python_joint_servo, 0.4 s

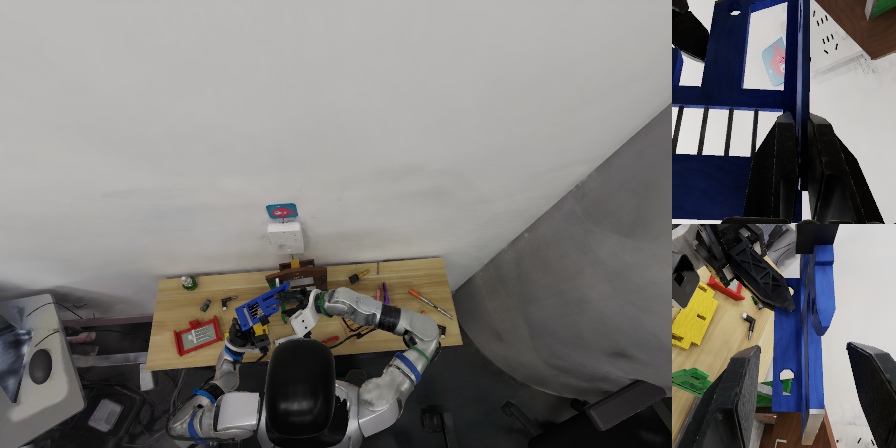R joints -74 -52 61 -24 17 5 29, 239 77 288, 8 90 -43, 60 31 74, 45. L joints 2 49 -34 -4 78 38 57, 241 158 236, 78 -41 47, 62 40 -68, 4. Camera 30 -40 1205, 43 -2 -90, -1 -100 2
right.servo_j([-1.292, -0.910, 1.060, -0.415, 0.293, 0.087, 0.505])
right.gripper.move(0.045)
left.servo_j([0.042, 0.857, -0.598, -0.061, 1.363, 0.662, 0.993])
left.gripper.move(0.004)

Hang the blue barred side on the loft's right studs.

right.servo_j([-1.302, -0.912, 1.040, -0.415, 0.301, 0.099, 0.502])
right.gripper.move(0.044)
left.servo_j([0.036, 0.861, -0.593, -0.061, 1.366, 0.671, 0.995])
left.gripper.move(0.000)
